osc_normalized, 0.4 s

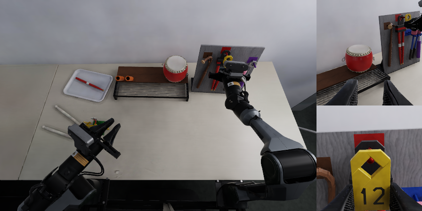R 496 -280 265, 97 -7 -23, -7 -100 0, 33. L 194 162 327, 81 -57 -11, -58 -81 -3, 22. Camera 0 0 850, 45 3 -89, 2 -100 -2

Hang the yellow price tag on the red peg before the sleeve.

[0.058, 0.005, -0.017, 0.000, 0.000, 0.000, 0.99, 0.000, 0.000, 0.000, 0.000, 0.000, 0.000, 0.53]
